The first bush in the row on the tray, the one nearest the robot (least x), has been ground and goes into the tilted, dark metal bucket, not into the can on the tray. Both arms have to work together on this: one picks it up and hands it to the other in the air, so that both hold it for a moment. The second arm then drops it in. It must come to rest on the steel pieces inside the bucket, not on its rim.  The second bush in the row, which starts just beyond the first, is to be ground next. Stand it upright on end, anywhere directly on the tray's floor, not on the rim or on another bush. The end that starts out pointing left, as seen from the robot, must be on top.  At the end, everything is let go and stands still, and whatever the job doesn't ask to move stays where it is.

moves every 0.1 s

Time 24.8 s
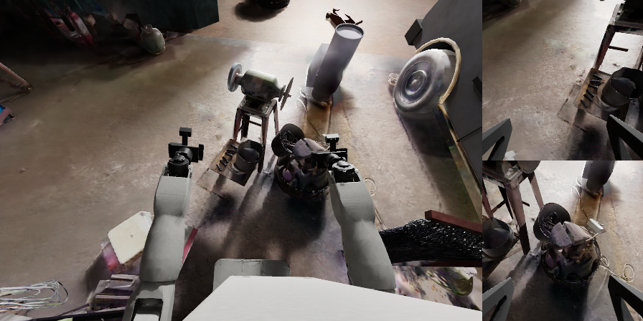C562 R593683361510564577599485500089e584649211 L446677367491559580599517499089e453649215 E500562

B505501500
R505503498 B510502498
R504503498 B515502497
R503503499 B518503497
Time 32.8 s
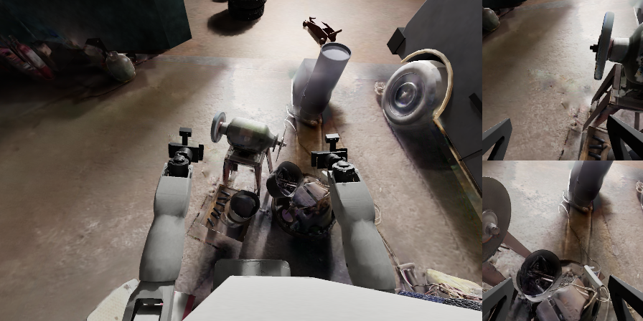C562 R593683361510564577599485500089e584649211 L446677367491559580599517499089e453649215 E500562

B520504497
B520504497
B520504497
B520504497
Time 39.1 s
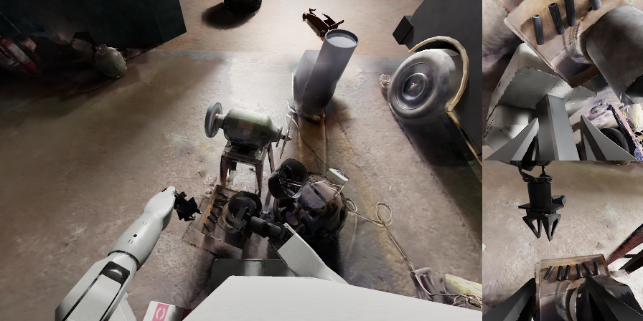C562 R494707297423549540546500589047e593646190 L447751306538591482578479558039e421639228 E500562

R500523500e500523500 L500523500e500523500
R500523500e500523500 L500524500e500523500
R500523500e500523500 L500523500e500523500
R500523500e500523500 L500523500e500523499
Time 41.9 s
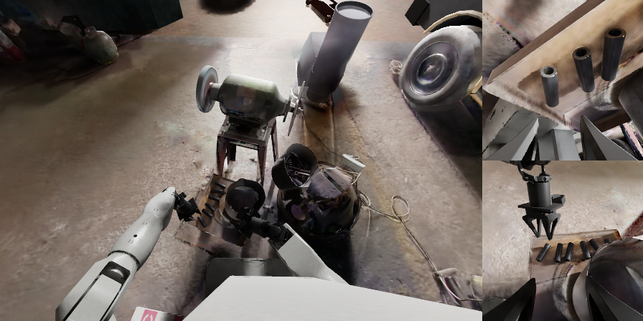C562 R494708297423549540546500589047e593646190 L447752306538591482578479559039e421639228 E500562

R500504501e500507500 L500505500e499506499
R500505501e500508500 L500505500e499507498
R499505500e500508500 L500506501e499507499
R500505500e500506500 L502504502e499506499
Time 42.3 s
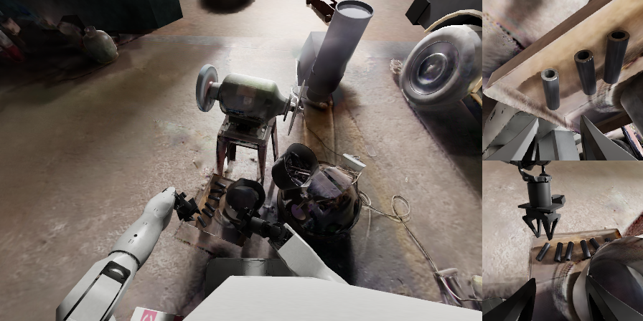C562 R494708297423549540546500589047e593646190 L447752306538591482578479559039e421639229 E500562

R500504500e500506500 L501503501e499506499
R500504500e500507500 L500505500e499507498
R499504501e500508500 L500505500e498507498
R500506500e500508500 L500506500e499507499
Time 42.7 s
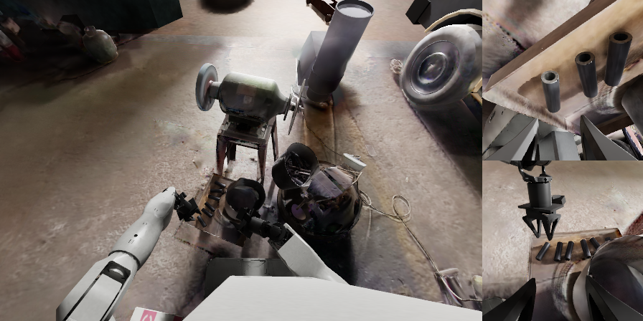C562 R494708297423549540546500589047e593645190 L447752306538591481578479559039e421639229 E500562

R500505500e500506500 L501504502e499506500
R500505500e500506500 L501504501e499506499
R499504500e500506500 L500504501e498506498
R499503500e500506500 L500504500e498506498
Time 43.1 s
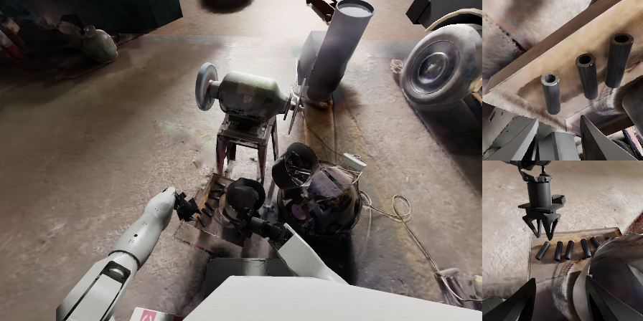C562 R494708297423549540546500589047e593645190 L447752306538591482578479559039e421639229 E500562

R500503500e500505500 L499503500e499505498
Re500503500 L501501502e500503499
Re499502500 L502501501e500502500
Re499502500 Le500501500
hold
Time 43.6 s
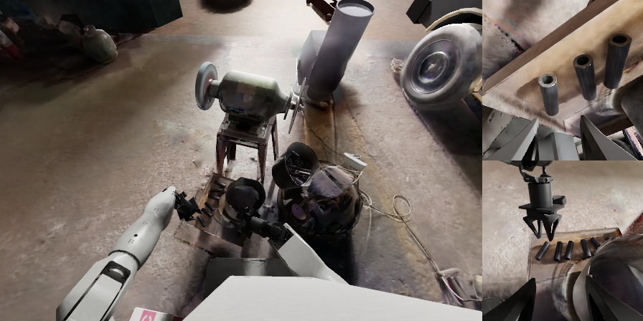C562 R494707297422549540546500589047e593646190 L447752307538590482578479558039e421639229 E500562

hold
hold
hold
R500502500
hold
hold
R500502500
hold
hold
hold
hold
R500502500
R500502500
hold
R500502500
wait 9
L499508497499499502500
L499515494497498504500
L498521493496498505500
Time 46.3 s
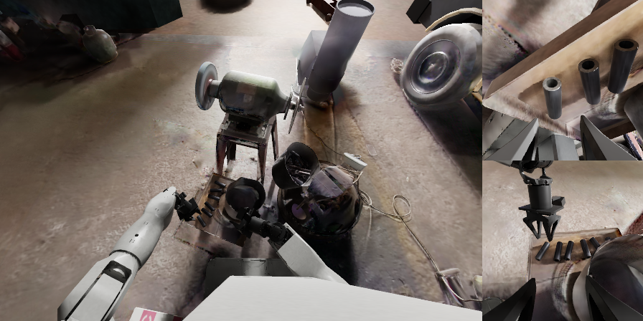C562 R494707297422549540546500589047e593646190 L446754305536591481578482560039e422640230 E500562

L500525492495499506500e503499520
L502522497495499505500e501497524
L497515506497499504500
L491511512498498505500
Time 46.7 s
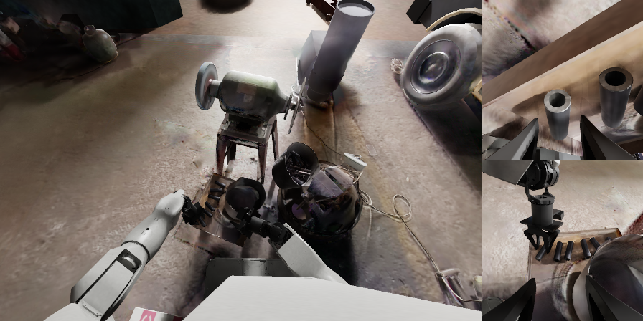C562 R494707297422549540546500589047e593646190 L449762303530592475579490561039e425640236 E500562

L494512505498499505500
L498510500498499503462e501499513
L504506499499500500462e499499508
L498503500500500500476
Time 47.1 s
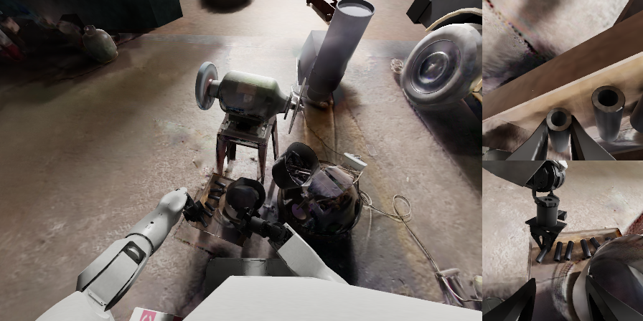C562 R494707297422549540546500589047e593646190 L449763305528592473579494560020e426639241 E500562

L495502501500499500481
L496503498499499501481
L496503499499499501481
L497503498
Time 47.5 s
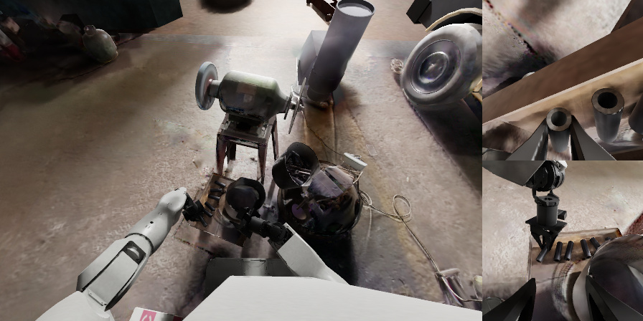C562 R494707297422549540546500589047e593646190 L449763305528592474579493561020e426639241 E500562

L498503499
L498503498
L498503499
L499502499
L499502499
L499502500
L499502500
L499502501
hold
L499502500
L499502500
L499502500
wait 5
L499502500
hold
hold
hold
L499502500
L499502500
L499502500
L500493500503500497490
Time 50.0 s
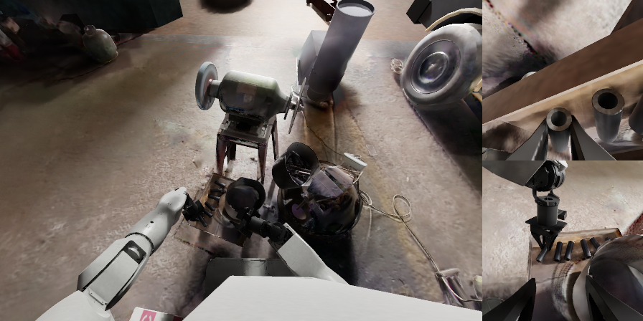C562 R494707297422549540546500589047e593646190 L449763305528592474579493562020e425639240 E500562

L500484500505500495490
L502469499507499491490
L508459500509498489490e455486468
L522452500511494488490e457485462
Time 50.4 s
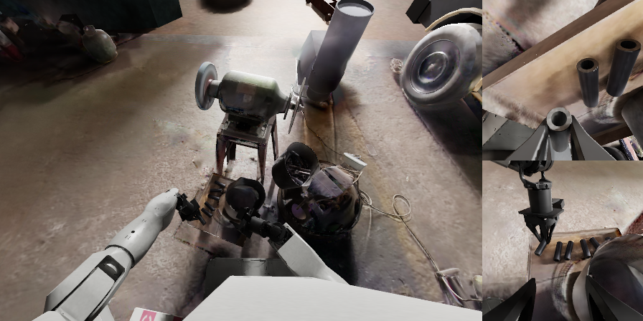C562 R494707297422549540546500589047e593646190 L449752306537592485575480564020e414635230 E500562

L530449499511490489490
L538446500512487488490
L544449495511488488490
L546451493511489488490e500502450
